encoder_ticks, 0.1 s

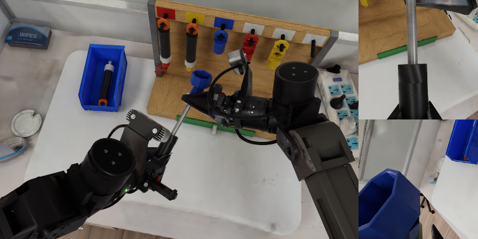R joints 25 104 106 -29 -51 47, 387 28 299, 16 94 -29, 27 -33 -90, 46. L joints -44 72 80 -45 -9 -19, 289 69 255, 63 -43 -64, -41 -89 19, 24. Camera 120 1 817, 40 8 -91, 19 -98 0
2336,3231,3251,1721,1470,2583,46,1552,2867,2955,1533,1945,1830,24

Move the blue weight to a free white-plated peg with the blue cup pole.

2322,3217,3245,1701,1459,2574,46,1554,2866,2944,1545,1950,1830,0
